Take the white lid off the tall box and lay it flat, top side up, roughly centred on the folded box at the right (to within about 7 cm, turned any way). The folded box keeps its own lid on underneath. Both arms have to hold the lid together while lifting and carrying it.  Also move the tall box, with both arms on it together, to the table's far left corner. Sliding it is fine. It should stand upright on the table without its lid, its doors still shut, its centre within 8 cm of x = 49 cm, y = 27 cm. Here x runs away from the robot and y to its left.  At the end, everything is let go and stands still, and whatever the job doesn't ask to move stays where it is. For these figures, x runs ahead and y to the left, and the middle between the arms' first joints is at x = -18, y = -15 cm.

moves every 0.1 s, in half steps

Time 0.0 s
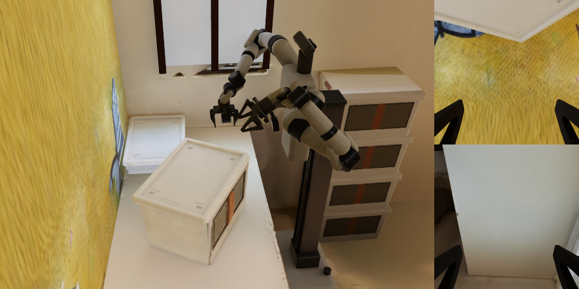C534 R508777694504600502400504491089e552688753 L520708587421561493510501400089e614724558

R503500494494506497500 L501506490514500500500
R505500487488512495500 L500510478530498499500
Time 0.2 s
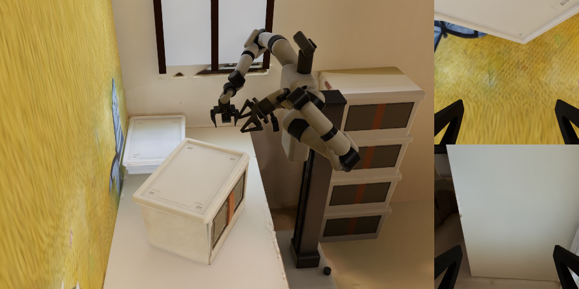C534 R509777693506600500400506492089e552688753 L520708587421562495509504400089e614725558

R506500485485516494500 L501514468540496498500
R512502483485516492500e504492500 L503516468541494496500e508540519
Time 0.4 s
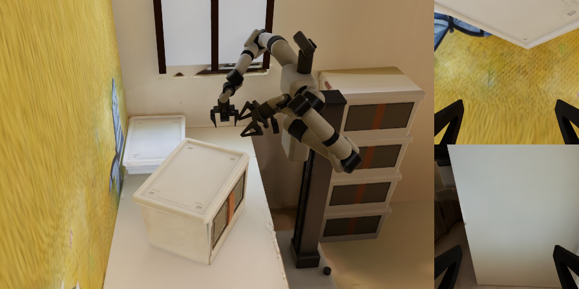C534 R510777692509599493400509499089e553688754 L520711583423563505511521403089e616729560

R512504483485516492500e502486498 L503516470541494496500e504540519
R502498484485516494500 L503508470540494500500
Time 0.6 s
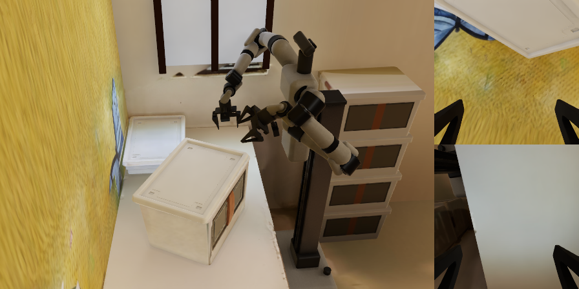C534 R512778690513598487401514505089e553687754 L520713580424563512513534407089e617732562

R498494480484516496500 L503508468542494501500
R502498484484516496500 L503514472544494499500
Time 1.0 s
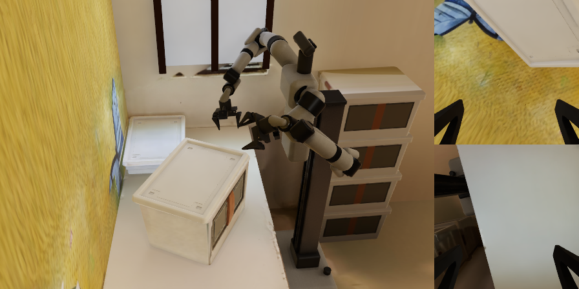C534 R513777687515596476403518513089e554687754 L521715576424560525516555418089e619736564

R504502484485518494500e504486496 L501514472543492497500e500532518
R501498486485516494500 L501516472543490497500e498536522
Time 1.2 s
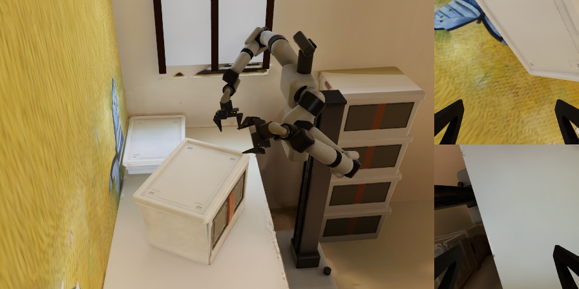C534 R515778685517593468405524520089e555686754 L521718573425556534520569430089e620739566

R498494482484516496500 L501512468542488499500
R501498488487518495500 L503508470542488499500
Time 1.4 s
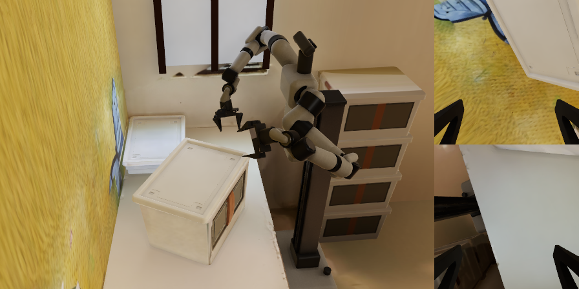C534 R515776683517591462407527524089e556685755 L521719570424552539522577441089e620742568

R505504487485518492500 L501514472543490497500
R506504485485518492500 L501518474543490495500e500528522
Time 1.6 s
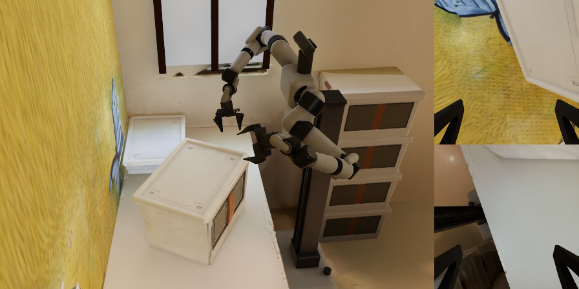C534 R516776681517588456409532528089e556686755 L521721568423547544525585453089e621743570

R503502486487518495500 L501518474543488495500e497532526
R503502486485518494500e506492499 L503514472541488496500
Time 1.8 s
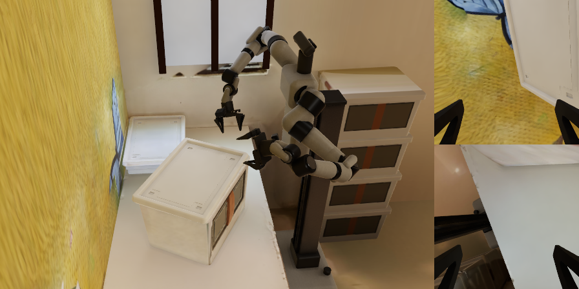C534 R516776680517585450412536531089e557685755 L521723566423542548528590466089e621746572

R503502486485518494500e506490499 L503512472541488496500
R503502488487516493500 L501520474541488492500
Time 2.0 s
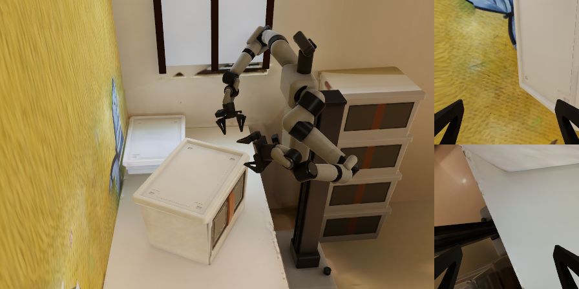C534 R518777679517581444416541535089e558685755 L521724564422537550531593480089e622748574

R496494481484516496500 L503520474541488492500e497532530
R502500484485518494500 L503520474543486493500e490536535
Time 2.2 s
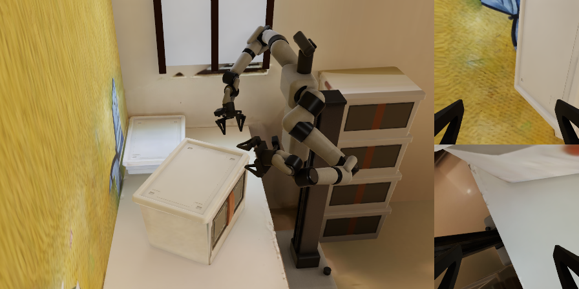C534 R517776677515579440417543536089e558685755 L521726562421534552534594491089e622749576

R505504487487518493500 L501518474541486492500
R508504485487518491500 L503516476539488494500
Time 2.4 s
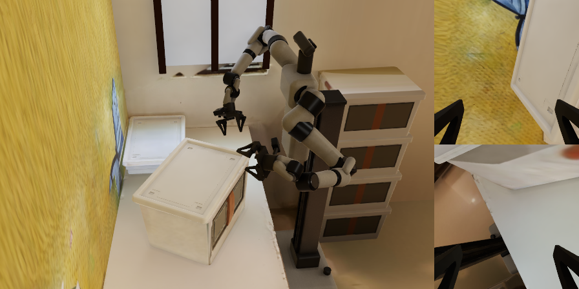C534 R517776675513574434422548539089e559685756 L521728559419527552536593508089e622753579

R508504485485518492500 L502520480541488492500
R509506487485518492500 L503524476543486491500e496528538
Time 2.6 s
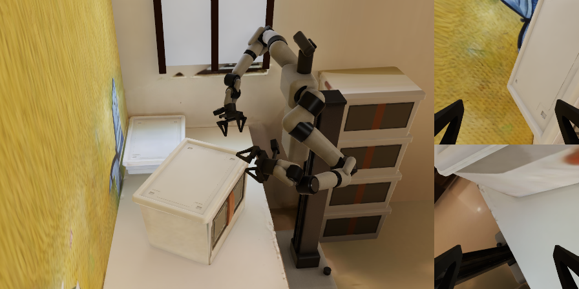C534 R518775673510569429425553541089e560686756 L521730557418522552539589523089e623754581

R509506487487520491500 L504524478541486490500e490532541
R508504485487518491500 L502522480539488492500
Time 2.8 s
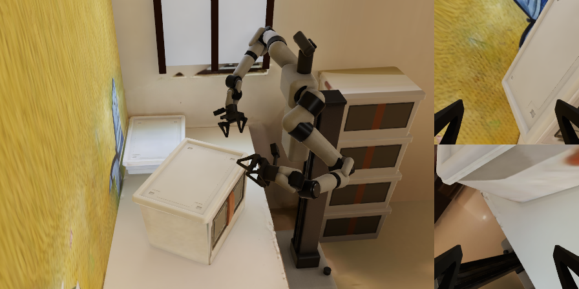C534 R519775671508565425430557543089e560686757 L521733554415517550540584538089e622757585

R508504485485518490500 L502518482539490490500
R510506485485518490500 L502520482539490488500
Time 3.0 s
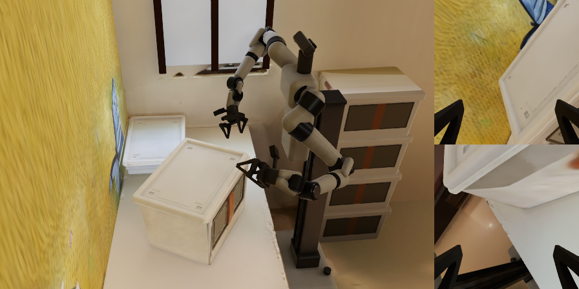C534 R519775669505561421434562543089e561687757 L521735553415514550541577549089e622758587

R509506487487516491500 L502520478539488488500e493518529
R509506487489516493500 L501522476540488486500e487522531
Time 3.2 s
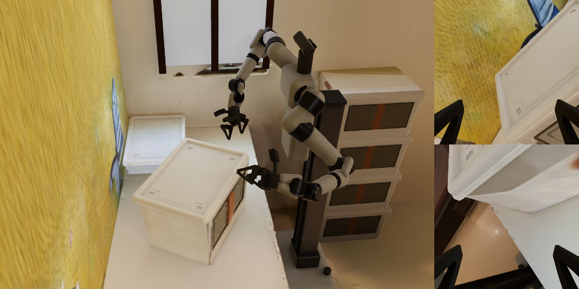C534 R520775668502557418438566543089e561688757 L522738550413512547542567561089e623759589

R505504487489516493500 L499520476540488486500
R509504487487516491500 L497516475538490486500
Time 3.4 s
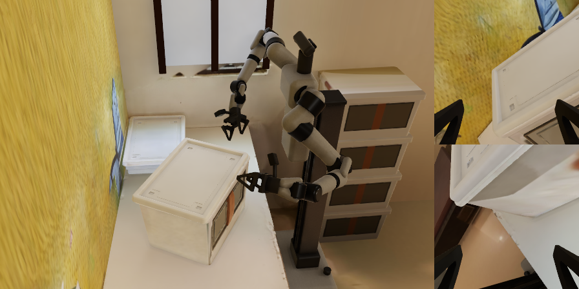C534 R520776667499553415443569544089e561688757 L521740547411510545543556571089e622760591

R508502485487516493500 L497518475536490486500
R510504485487516493500e498504496 L495518473536488486500e487510513
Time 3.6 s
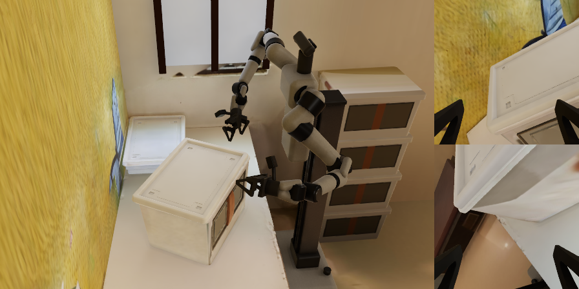C534 R521776666495549413447573543089e562689757 L521742545410509543543544579089e621760592

R510504485487514491500e496506496 L495522473538486484500e482514514
R502500482487512495500 L493518473538486486500
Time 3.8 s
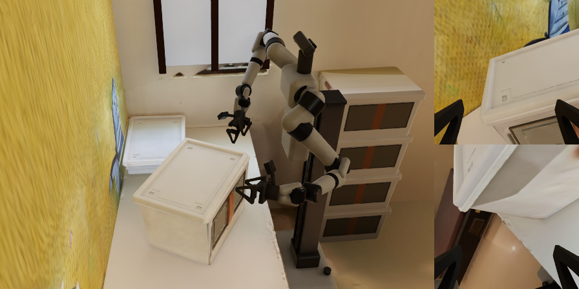C534 R524778666494547412453576544089e562689757 L520744543409509541541533585089e620761593

R495490475486514499500 L490516477536490486500
R509498477485514492500 L487516474536488486500
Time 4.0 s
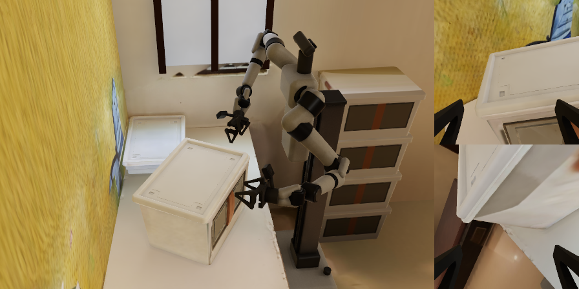C534 R521776664487542410455578543089e562690757 L519747540408509538539517591089e620762592

R513498475483514490500 L485518472536488484500e479506494
R513500475483514490500 L485518474536488484500e475506491
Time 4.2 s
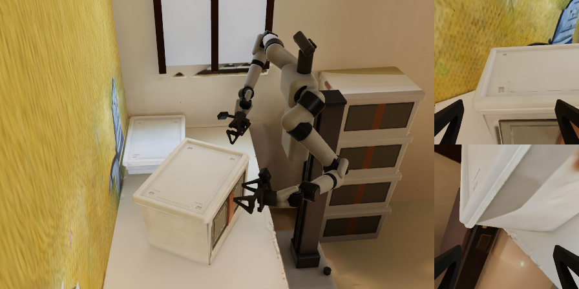C534 R521777663483539409460581542089e562692757 L517749538407510536536504593089e618762591

R513498473483514490500 L483516474536488486500
R513494471483512492500 L483522472536488484500
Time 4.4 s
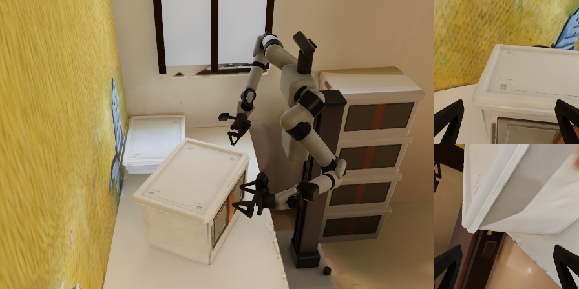C534 R522777662479535409464584540089e562694757 L516751535406512532531490594089e616762590

R513494473483512492500 L479522474536490484500
R511494473483514492500 L475518475536490486500
